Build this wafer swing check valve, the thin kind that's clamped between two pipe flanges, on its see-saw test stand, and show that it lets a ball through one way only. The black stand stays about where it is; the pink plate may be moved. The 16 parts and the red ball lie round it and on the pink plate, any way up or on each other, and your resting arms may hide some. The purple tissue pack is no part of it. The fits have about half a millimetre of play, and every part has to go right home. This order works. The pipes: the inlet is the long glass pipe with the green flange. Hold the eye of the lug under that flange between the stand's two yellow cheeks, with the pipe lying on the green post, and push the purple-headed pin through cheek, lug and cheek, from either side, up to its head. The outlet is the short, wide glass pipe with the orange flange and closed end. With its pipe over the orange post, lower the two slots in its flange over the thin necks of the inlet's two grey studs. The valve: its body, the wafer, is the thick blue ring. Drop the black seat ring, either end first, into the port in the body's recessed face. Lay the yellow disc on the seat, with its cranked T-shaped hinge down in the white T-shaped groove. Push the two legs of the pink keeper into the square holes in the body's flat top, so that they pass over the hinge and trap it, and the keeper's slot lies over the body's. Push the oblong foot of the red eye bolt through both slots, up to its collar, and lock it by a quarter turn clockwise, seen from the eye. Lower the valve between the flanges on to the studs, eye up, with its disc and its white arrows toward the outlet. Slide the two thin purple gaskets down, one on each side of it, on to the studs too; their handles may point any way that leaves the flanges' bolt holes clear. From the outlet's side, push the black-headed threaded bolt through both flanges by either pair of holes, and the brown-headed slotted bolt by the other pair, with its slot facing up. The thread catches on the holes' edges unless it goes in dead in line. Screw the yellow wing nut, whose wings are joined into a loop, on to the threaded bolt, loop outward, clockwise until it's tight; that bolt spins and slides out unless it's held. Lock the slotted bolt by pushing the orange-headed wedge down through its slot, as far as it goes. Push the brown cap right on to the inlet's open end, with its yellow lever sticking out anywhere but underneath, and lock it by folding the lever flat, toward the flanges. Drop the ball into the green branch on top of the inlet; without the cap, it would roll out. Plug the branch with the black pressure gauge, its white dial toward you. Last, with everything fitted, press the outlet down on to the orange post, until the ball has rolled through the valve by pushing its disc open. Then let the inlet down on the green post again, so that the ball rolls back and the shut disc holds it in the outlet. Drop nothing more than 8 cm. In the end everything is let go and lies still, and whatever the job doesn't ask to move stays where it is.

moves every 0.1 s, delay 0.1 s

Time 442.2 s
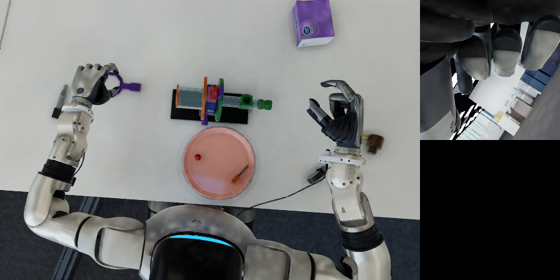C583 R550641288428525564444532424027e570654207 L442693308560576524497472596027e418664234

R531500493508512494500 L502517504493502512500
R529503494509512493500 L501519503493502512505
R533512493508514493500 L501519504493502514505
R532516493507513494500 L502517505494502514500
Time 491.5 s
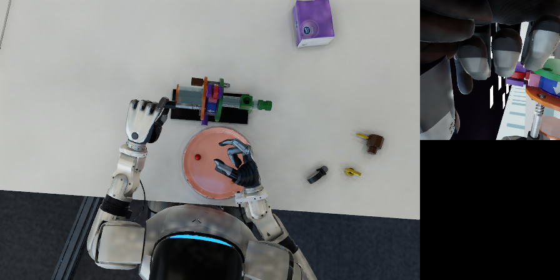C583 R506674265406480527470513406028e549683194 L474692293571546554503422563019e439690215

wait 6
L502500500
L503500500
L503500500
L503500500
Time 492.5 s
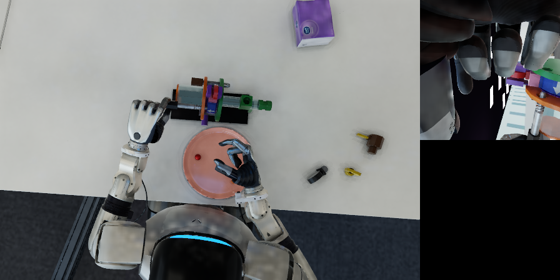C583 R506674265406480527470513406028e549683194 L475692293571546554503422563019e439691216

L503500500
L504500500
L504501500
L504501500
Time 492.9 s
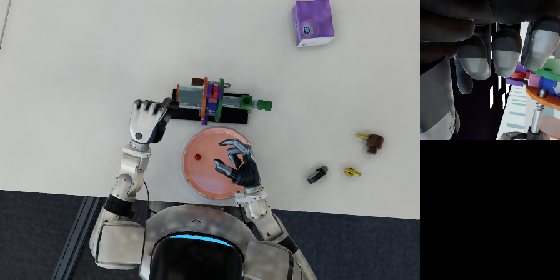C583 R506674265406480527470513406029e549683194 L476691293571546554503422562019e440691216

L503501500
L502501499
L502501499
L502501499
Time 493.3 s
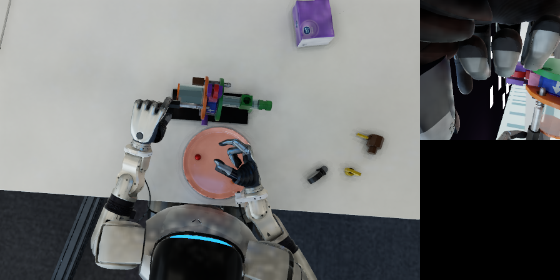C583 R506674265406480527470513406029e549683194 L476691293570546555503422562019e440691216

L502501499
hold
L501500500
L500499501
L501499502
L501499502
L501500500
L501500499
L502500499
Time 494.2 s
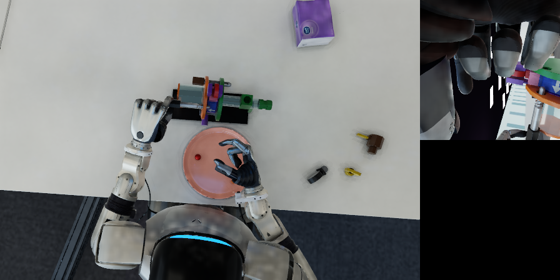C583 R506674265406480527470513406029e549683194 L476691293570546554503422562019e440691216

L501501500
L502500500
L502500500
L503500500
L500499501
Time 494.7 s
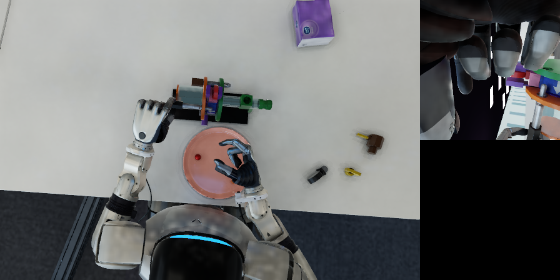C583 R506674265406480527470513406029e549683194 L478692293571546553504422563019e441691216

hold
hold
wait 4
L500499500
L502500500
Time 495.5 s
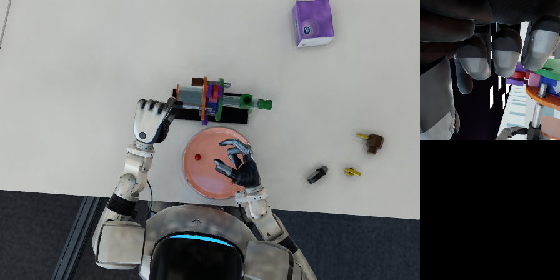C583 R506674265406480527470513406029e549683194 L478692293571546553503422563019e441692216

L503500499500499500490
L504500499
L504500499499499501490
L504501498
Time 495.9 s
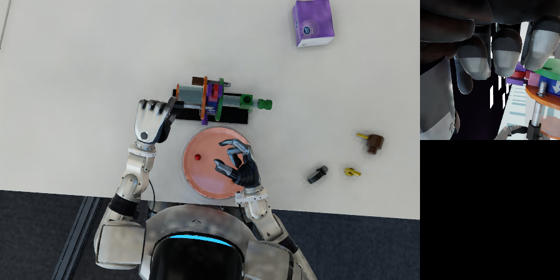C583 R506674265406480527470513406029e549683194 L479692293570546554502422563019e442692216

L503500499
L502501499
hold
hold
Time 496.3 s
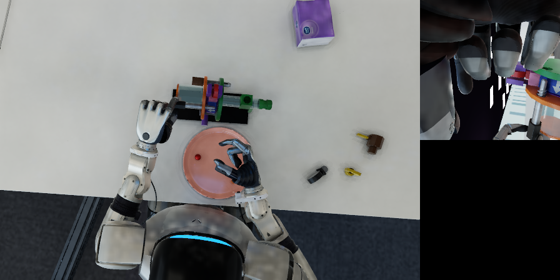C583 R506674265406480527470513406029e549683194 L479692293570547554503423563019e443692216

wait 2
L503501499
L506501499500499500490
L509501499
L509501499
L509501500
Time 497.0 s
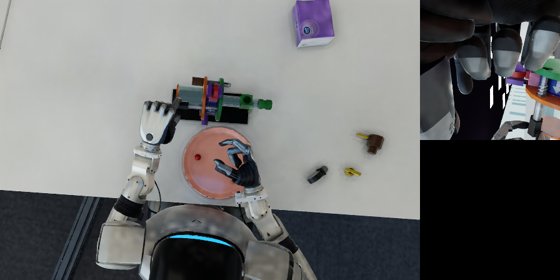C583 R506674265406480527470513406029e549683194 L481692292569547555502423563019e444693216

L509501500499499501490
L507501500
L505501499
L504501499
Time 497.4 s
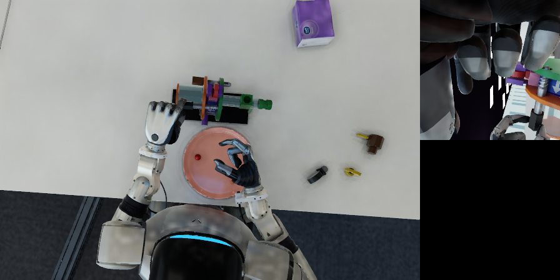C583 R506674265406480527470513406029e549683194 L484692292568547556501423563019e447694216

L505501499
L505501500
L505501500
L506501499
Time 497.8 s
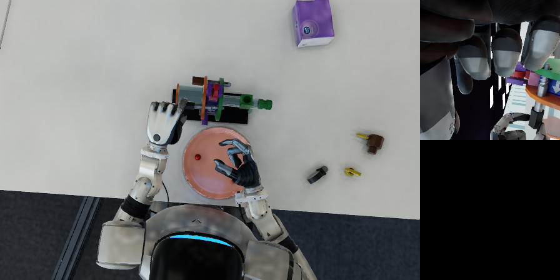C583 R506674265406480527470513406029e549683194 L485692292568547556502423563019e447694216

L504502499
L504502499
L504501499
L504502499
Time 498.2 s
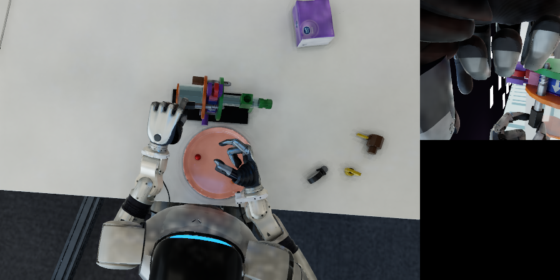C583 R506674265406480527470513406029e549683194 L485692293567547557501422563019e448694216

L504502499
L504502499
L503501499
L503501499
L502501499
hold
L498500501
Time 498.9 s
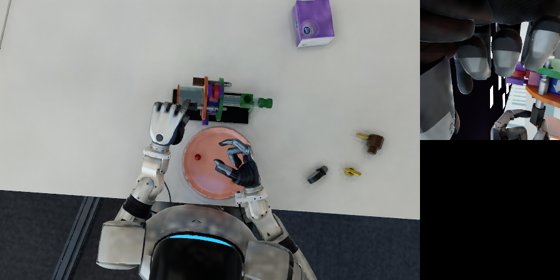C583 R506674265406480527470513406029e549683194 L486692292568548555502423564019e448694216

L498500501
hold
L500500501
L502500501498499501490
L502500500
L501500499
L502500499
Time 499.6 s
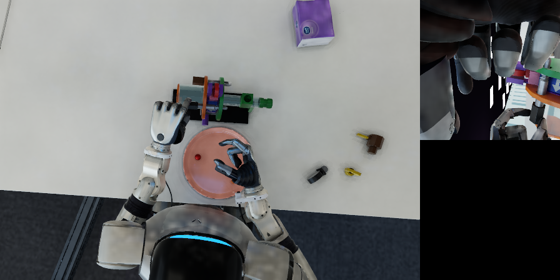C583 R506674265406480527470513406029e549683194 L487692292567549555502424565019e449694217

L503500500
L503501500
L503501500
L502501499
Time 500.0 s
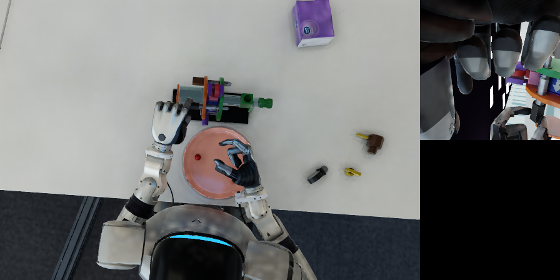C583 R506674265406480527470513406029e549683194 L488692292567549555502424565019e449694217

hold
hold
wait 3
L502501500
L505501500498499500490
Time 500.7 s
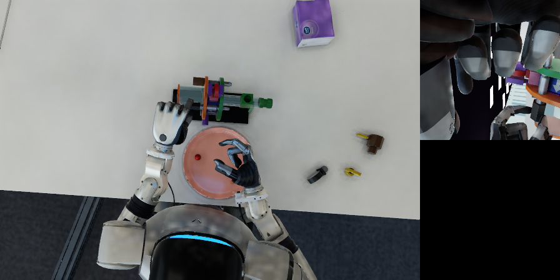C583 R506674265406480527470513406029e549683194 L488692292567549555502424565019e450695217

L507501500
L507501500497499501490
L504501500
L502501500
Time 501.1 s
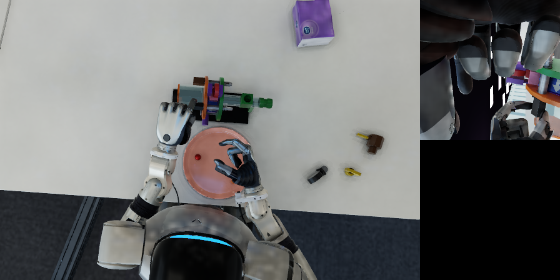C583 R506674265406480527470513406029e549683194 L490693292566551555502425566019e451695217

hold
hold
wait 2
R514498498501500495500
R529497497501501490500
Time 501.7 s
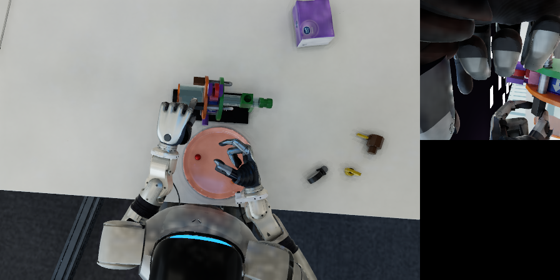C583 R506674265406481527470514406029e550682194 L490693292566551555502425567019e452695217

R538494497502501487500
R540493498503502486500
R542494498503502485500
R536497499502502487500
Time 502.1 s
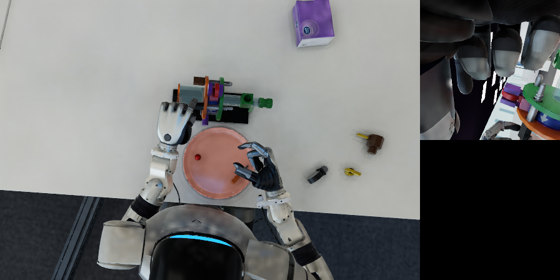C583 R518674263404497527473518406029e557673191 L490693292566551555502425567019e452695217

R538498500502502486500
R540499500502503484500
R536499500502503485500
R537499500501503485500
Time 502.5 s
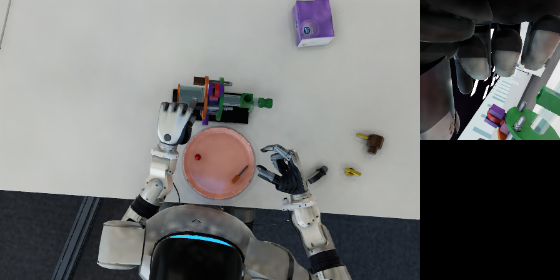C583 R530675261405514529475523406029e562664189 L490693292566551555502425567019e452695217

R540500500501503483500
R535500501501502485500
R536501501500503485496
R539503500499503483500
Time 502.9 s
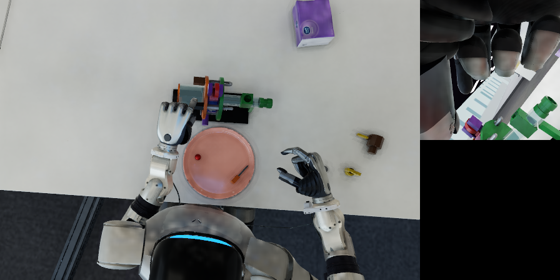C583 R541676260409530530478526406029e563658188 L490693292566551555502425567019e452695217

R535502500499504485500
R536503501499504484500
R538505500498504482500
R533505500498503485500
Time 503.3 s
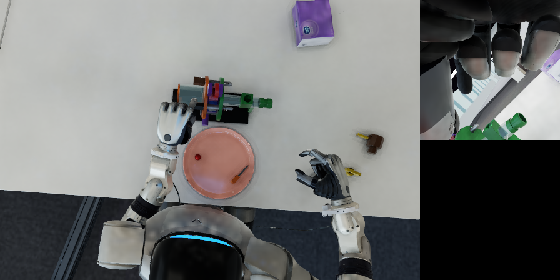C583 R551678259417546531479526406028e564655189 L490693292566551555502425567019e452695217

R535507499497504484500
R538509499495505482500
R533506500496504485500
R534507501496505485493
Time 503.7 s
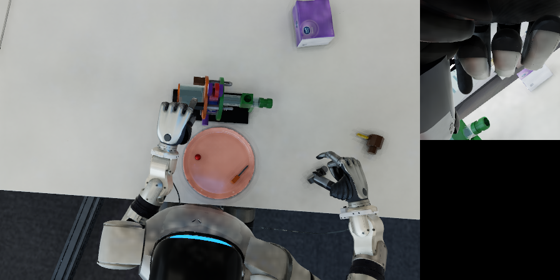C583 R561683258427561530480523405028e565654190 L490693292566551555502425567019e452695217

R537510500495506483493
R531509500495505485500
R533511499494506485500
R536514499493507485500
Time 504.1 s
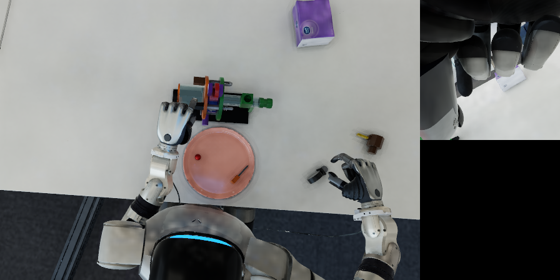C583 R570687258439574528480520404021e566654192 L490693292566551555502426567019e452695217

R532511499494507487500
R532514498492508487500
R535517499491509486500
R531514500493508487500
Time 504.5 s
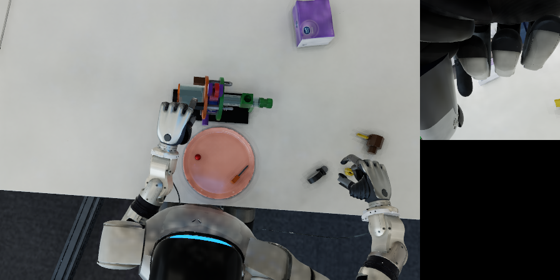C583 R578692257451584525477515404021e567654194 L490693292566551555502426567019e452695217

R530517498492509488500
R529517497492509489500
R530517499492510489500
R525516498493509491500
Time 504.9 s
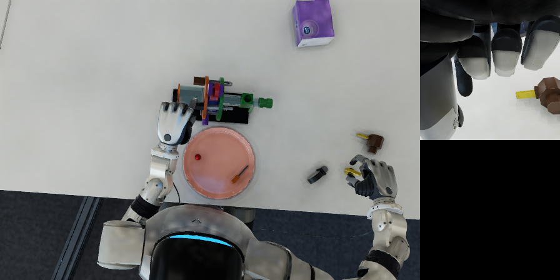C583 R587700257464592519470508405021e567656197 L490693292566551555502426567018e452695217

R519515497494508493500
R516512498495507494500
R514509499496506495500
R513506500497506495500
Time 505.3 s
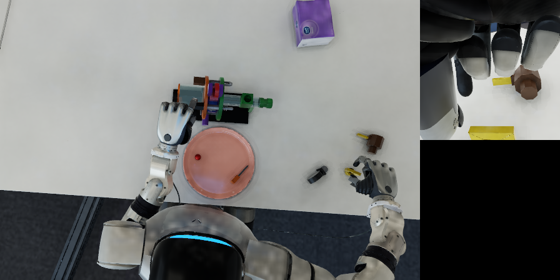C583 R590706257470594515465503406021e567658198 L490693292566551555502426567018e452695217

R512505499498505496500
R512504500498505496500
R511504501499504496500
R512503500498505496500
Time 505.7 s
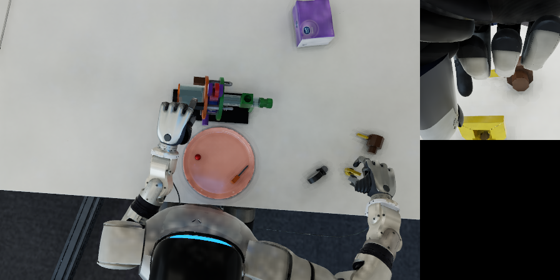C583 R591708257472595513462501407021e567659199 L490693292566551555502426567018e452695217

R511501499499504496500
R510498500500503497500
R508496501501502498500
R508495501
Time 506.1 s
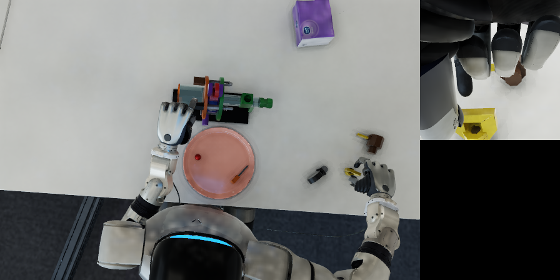C583 R592710257474596511460500408021e567660199 L490693292566551555502426567018e452695217

R508495501
R508495501501502498500
R506496501
R504496501
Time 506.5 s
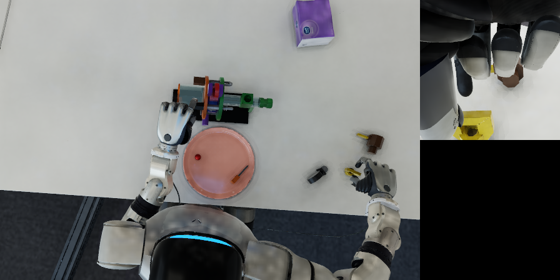C583 R593710257475596512459501409021e567660200 L490693292566551555502426567018e452695217

R503497501
R502498500
hold
hold
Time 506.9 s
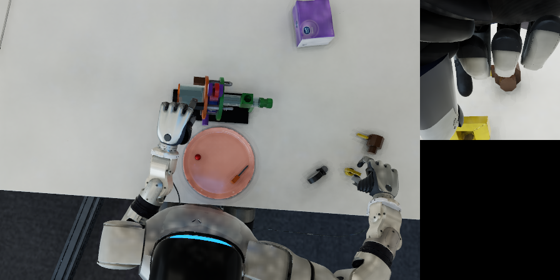C583 R594709257476596513459502409021e567660200 L490693292566551555502426567018e452695217

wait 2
R499505500
R499509500
R498512499
R497513497498499500500
R496512498
R496511500
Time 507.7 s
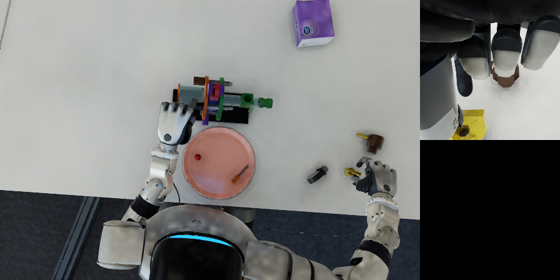C583 R594711257477596513459502409021e567661201 L490693292566551555502426567018e452695217

R495512500
R496511500
R496508499
R497505499
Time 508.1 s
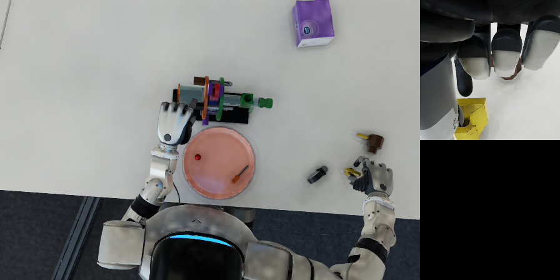C583 R594714257477597512459502409021e567663201 L490693292566551555502426567018e452695217

R497503499500500501480
R497503499500500501480
R497503499
R497503500
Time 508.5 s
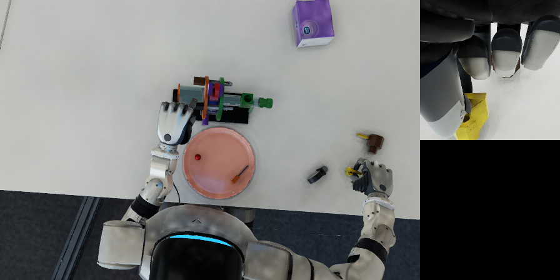C583 R594714257477597512459502409006e567663201 L490693292566551555502426567018e452695217

R497503500
R498503499
R498503499
R498503499
R498503498
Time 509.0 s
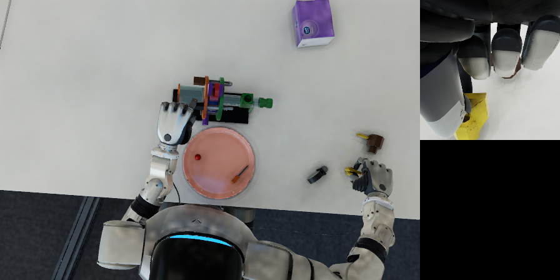C583 R594714257477596513459503409006e567663201 L490693292566551555502426567018e452695217

R498502498
R498502498
R499502498
R499502498
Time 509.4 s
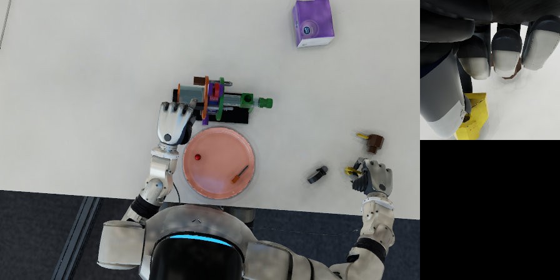C583 R594714257477596514459503409006e567663201 L490693292566551555502426567018e452695217

R499502498
R499502499
R499502499
R499502498
R499502498
R499502499
R499501499
R499489499
R498477499
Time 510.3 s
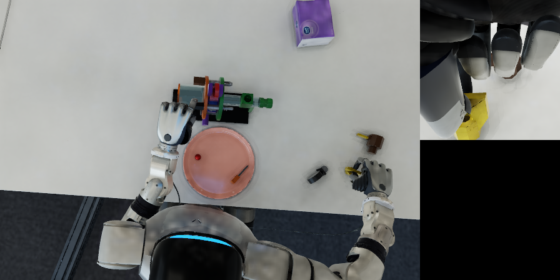C583 R593714257477597513459502409006e567663201 L490693292566551555502426567018e452695217

R495475517501506500497
R494475540505512498497
R495482540505512498497
R496489535503513498497
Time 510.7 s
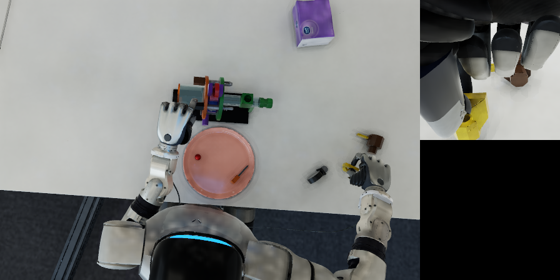C583 R590710262476597511454499411006e567660200 L490693292566551555502426567018e452695217

R495494536502514498497
R494495535503513498497
R496496530501513497497
R499496525501512496497
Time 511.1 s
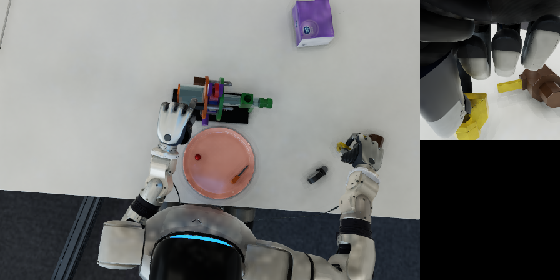C583 R587710274477596516439499421006e567665207 L490693292566551555502426567018e452695217

R499494525501510496497
R501495520501508496497
R502494517501507496497
R504494511502505496497
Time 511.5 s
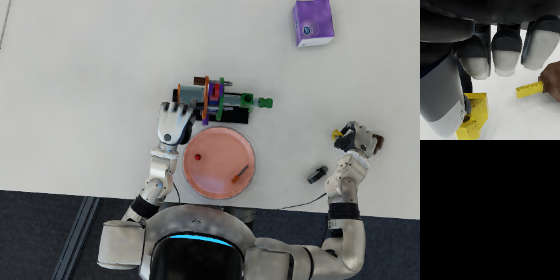C583 R584710281479596517433498426006e566669213 L490693292566551555502426567018e452695217

R505495509502504496497
R505496509503503496497
R504496511503502496497
R505496510503502495497
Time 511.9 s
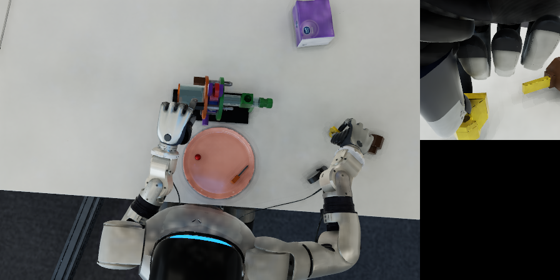C583 R584712283479596517430497429006e565670216 L490693292566551555502426567018e452695217

R505496511503502495497
R505496510503503496497
R506494509503502496497
R507491507504501496497
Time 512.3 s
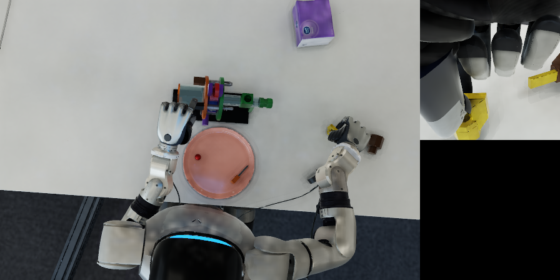C583 R583714285480597517428497431006e564672218 L490693292566551555502426567018e452695217

R506490506504500496497
R505489507504500496497
R505489506504500496497
R505489506504500496497
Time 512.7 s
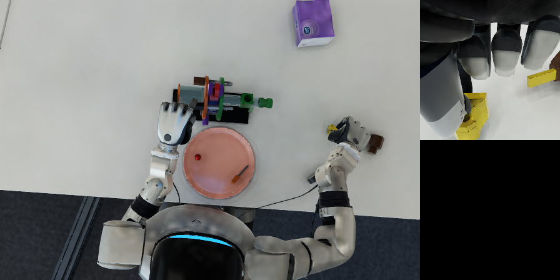C583 R584714285481597517428498431006e564672219 L490693292566551555502426567018e452695217

R504490505503500497497
R503493504
R503495503
R502498501
